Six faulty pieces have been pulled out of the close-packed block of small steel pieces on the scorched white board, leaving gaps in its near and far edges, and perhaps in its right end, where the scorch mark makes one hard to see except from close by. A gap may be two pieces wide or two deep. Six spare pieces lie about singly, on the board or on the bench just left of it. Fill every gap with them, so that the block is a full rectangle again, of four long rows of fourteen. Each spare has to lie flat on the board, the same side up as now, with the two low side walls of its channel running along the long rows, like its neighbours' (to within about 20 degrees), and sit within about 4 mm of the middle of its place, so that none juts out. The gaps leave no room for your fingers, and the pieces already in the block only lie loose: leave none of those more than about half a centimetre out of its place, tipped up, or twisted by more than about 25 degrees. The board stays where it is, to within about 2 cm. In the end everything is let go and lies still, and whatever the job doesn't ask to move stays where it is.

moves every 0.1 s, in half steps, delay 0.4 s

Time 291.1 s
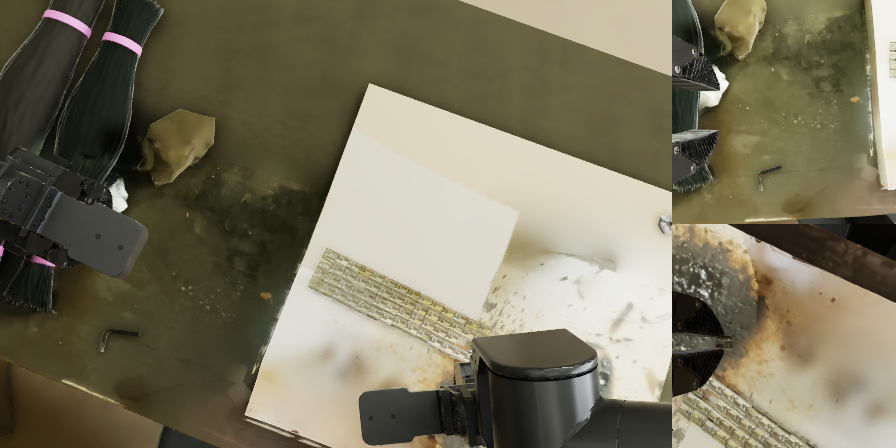C581 R540733239500600499497501600010e593613222 L437711281508600496457500410036e371623228

R505516507500514500490
R496516506
R488512502
R491508505
R495504504
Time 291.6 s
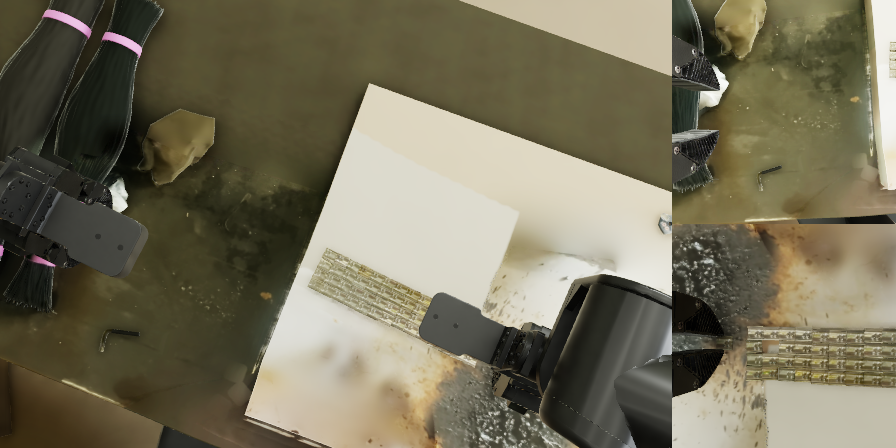C581 R551736246500600500543500590010e598621212 L437711281508600496457500410036e371623228

hold
hold
hold
R498500505
R496500506
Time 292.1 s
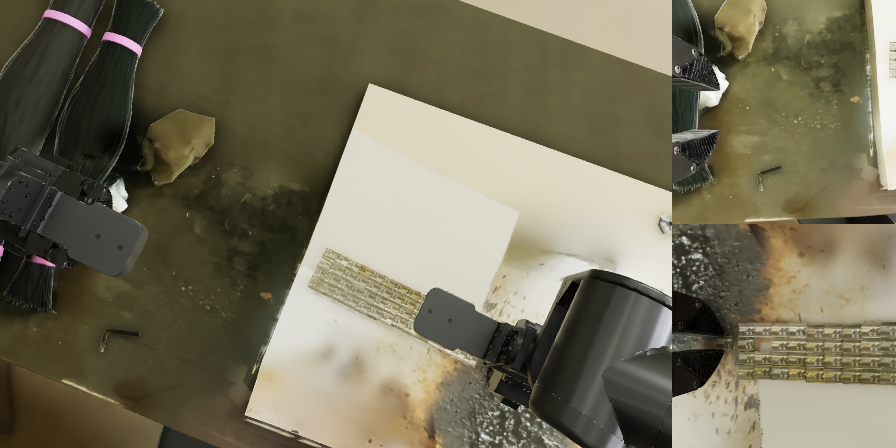C581 R550738246500600500543500590011e597623213 L437711281508600496457500410036e371623228

R493500505
R494500502
R496502501
R496502501
hold
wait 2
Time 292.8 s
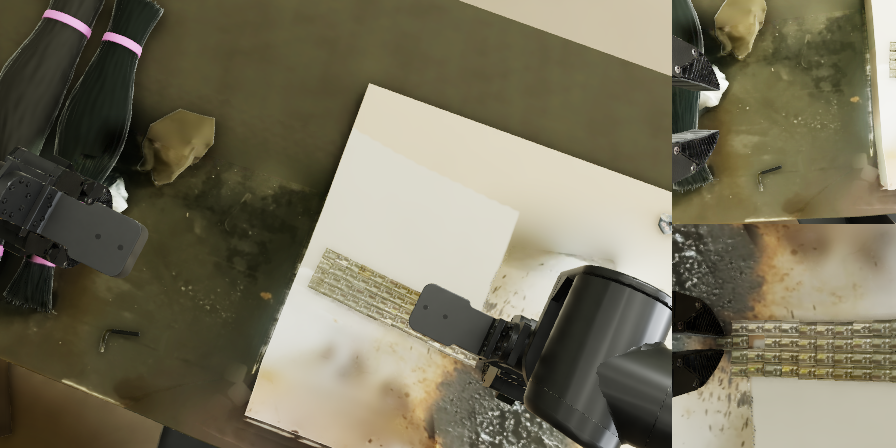C581 R548738248500600500543500590011e596623213 L437711281508600496457500410036e371623228

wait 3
R497500499
R494500500
R494500502498500501507
hold
R500500500500500500514
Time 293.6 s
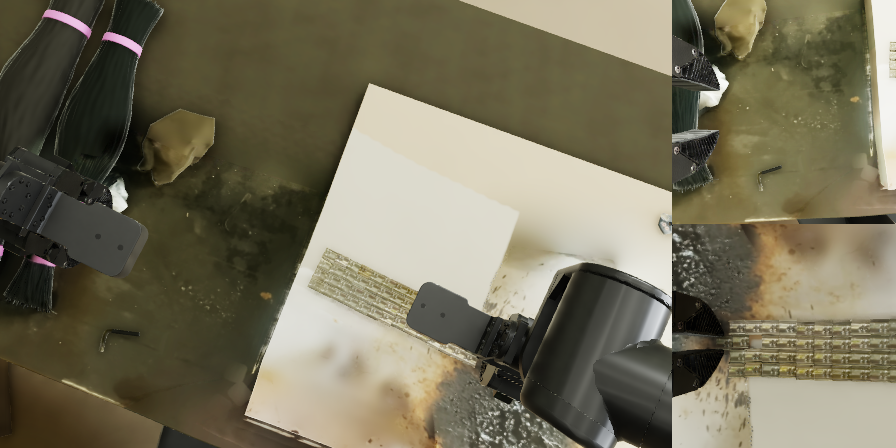C581 R548738248500600500543500590011e595623214 L437711281508600496457500410036e371623228

R500498500502500499511
R511498494500500500508
R521496488
R519498495
R507500497
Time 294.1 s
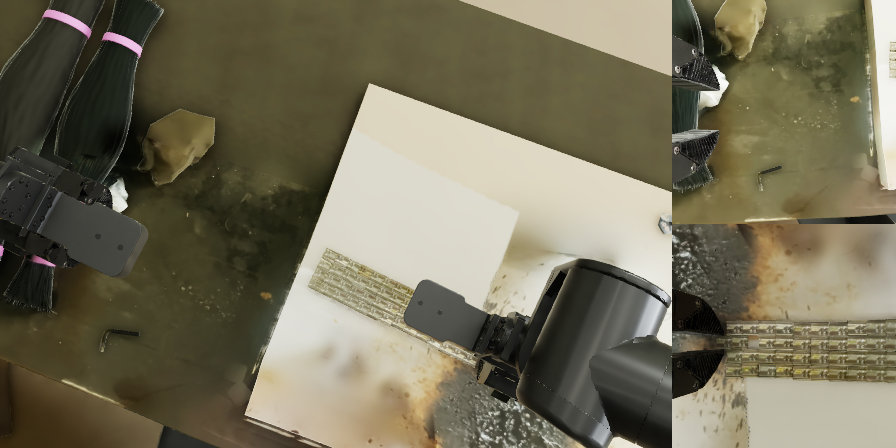C581 R547738248500600500543501590016e595623214 L437711281508600496457500410036e371623228

hold
hold
hold
R502500499502500499485
R502500499502500499485
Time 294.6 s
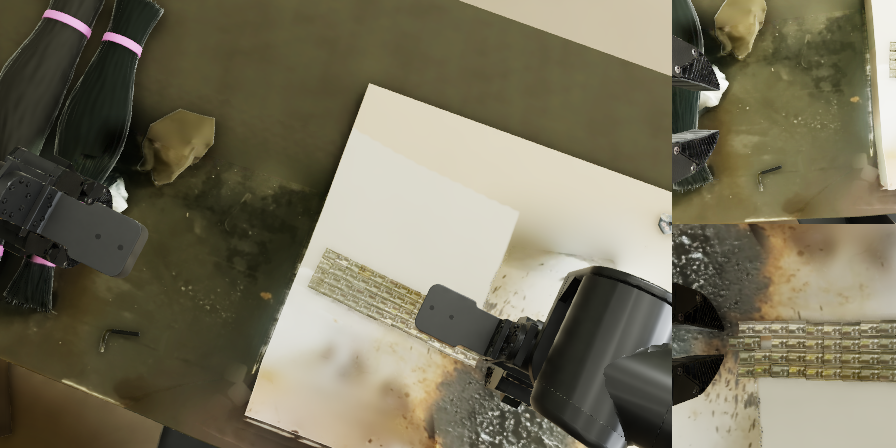C581 R550738247499600499544501590021e597622213 L437711281508600496457500410036e371623228

R496500500500500500489
R491500504
R485500506
R485500510
R488500507
R493500505
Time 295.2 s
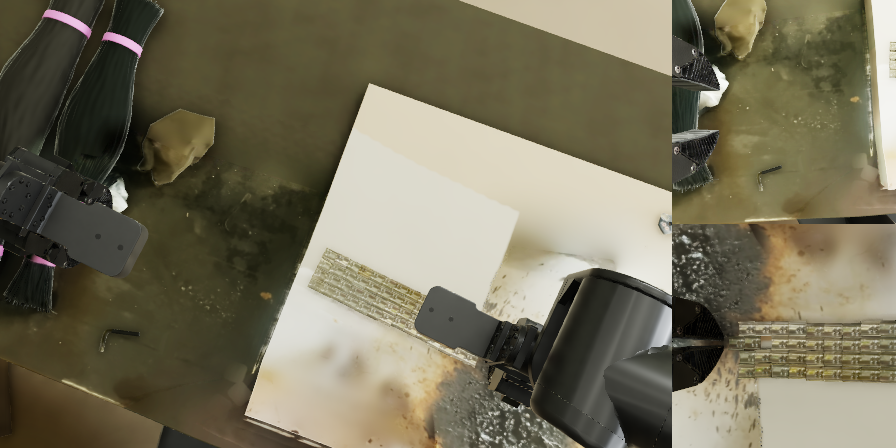C581 R550738247500600500543501590003e597622213 L437711281508600496457500410036e371623228

hold
hold
hold
hold
R506496498
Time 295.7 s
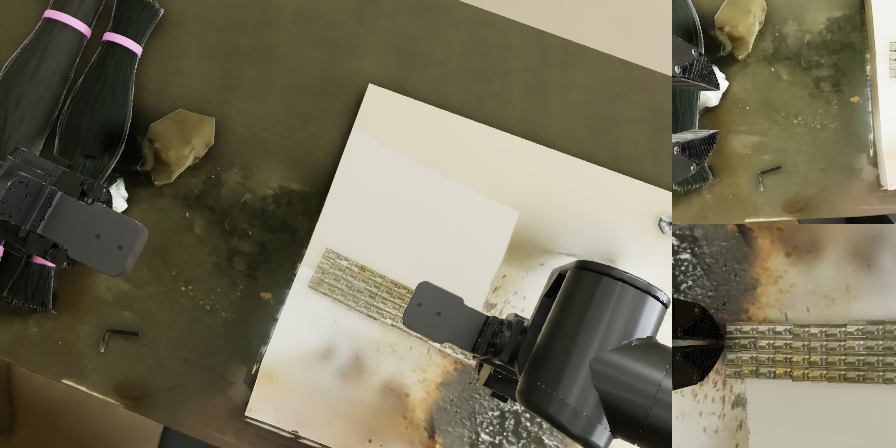C581 R547738248500600499543501590002e595623214 L437711281508600496457500410036e371623228

R511492496
R513478495
R509468496
R497448503501500504534
R487430511505500507534
R483424517507500508526
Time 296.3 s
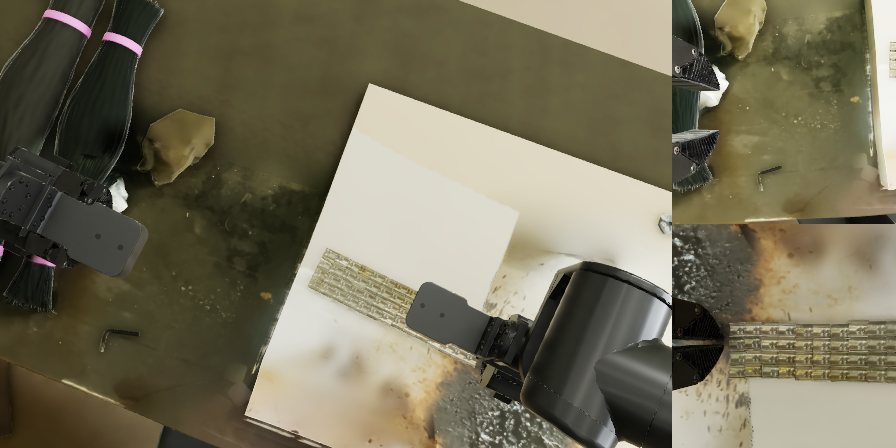C581 R548737247500600499544501590002e596622214 L437711281508600496457500410036e371623228

R482426515505498509510
R488452513504498505500
R493478511503500503500
R496494501
Re501488504
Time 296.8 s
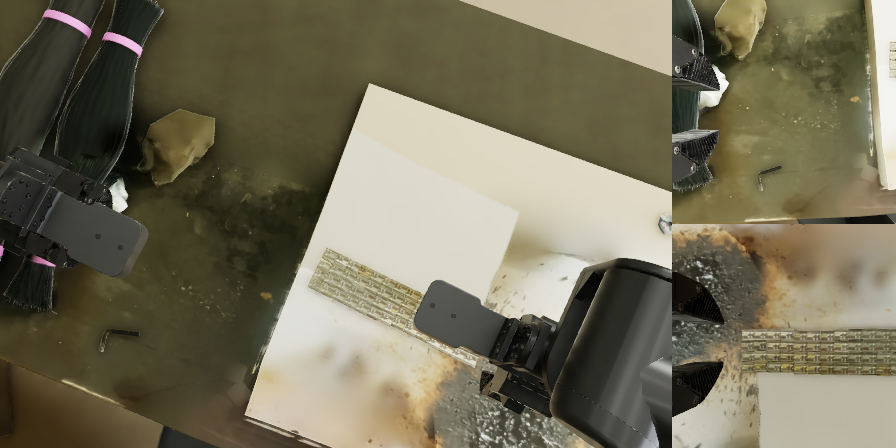C581 R546722247495600501544501590034e600616212 L437711281508600496457500410036e371623228

Re500488504
hold
hold
hold
hold
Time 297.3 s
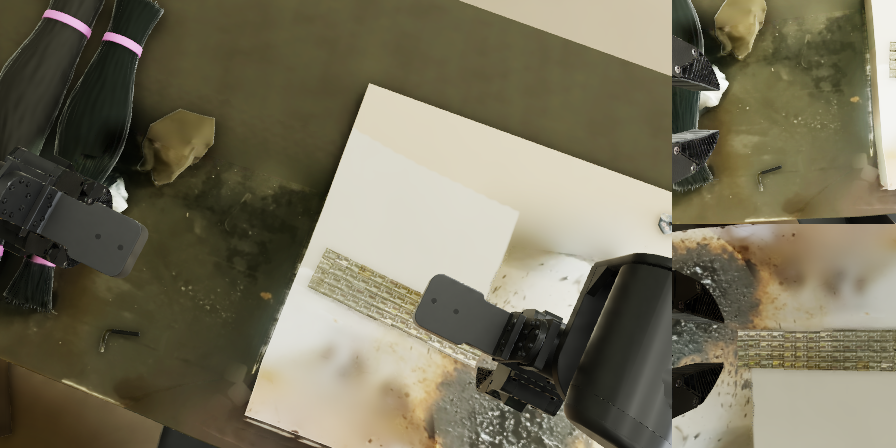C581 R544718249493600502543501590035e602613212 L437711281508600496457500410036e371623228

hold
hold
hold
hold
hold
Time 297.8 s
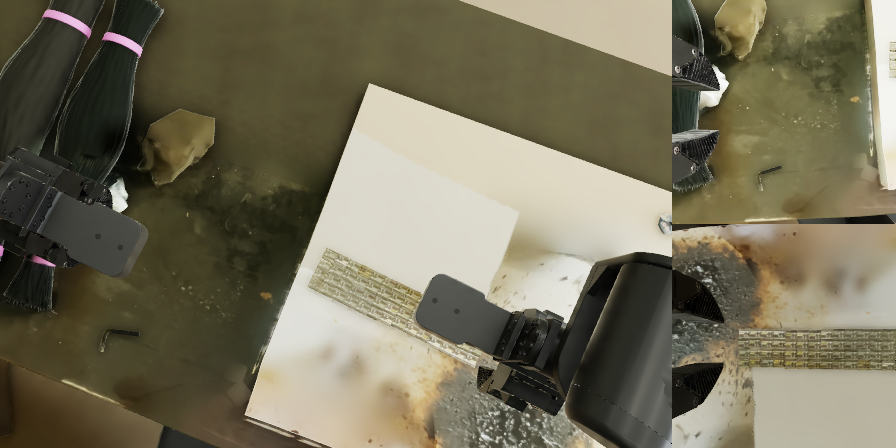C581 R545718249493600502543501590035e602613212 L437711281508600496457500410036e371623228

hold
hold
hold
hold
hold
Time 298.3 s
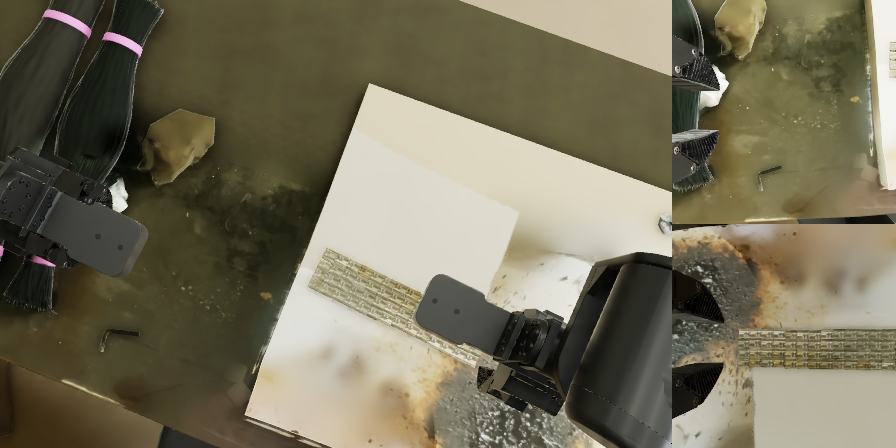C581 R545718249493600502543501590035e602613212 L437711281508600496457500410036e371623228

done
